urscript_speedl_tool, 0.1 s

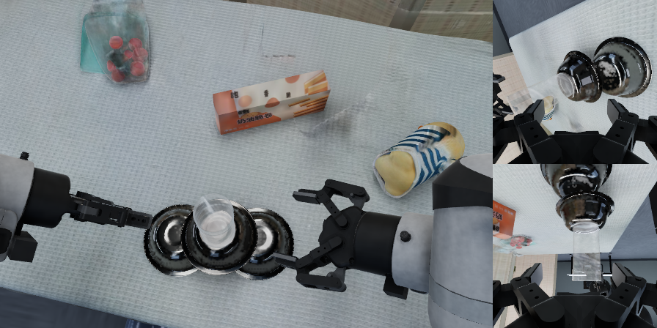R 60 587 147, -82 49 30, -34 1 -94, 85. L -170 627 170, 79 62 -3, -57 75 33, 76. Camera 785, 0 92 38, 100 0 0

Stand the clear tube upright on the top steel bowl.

speedl(in_tool([-0.005, -0.003, 0.000, 0.00, 0.00, 0.00]), a=5) # right
rq_move(0) # right
speedl(in_tool([0.000, 0.000, 0.000, 0.00, 0.00, 0.00]), a=5) # left
rq_move(27) # left
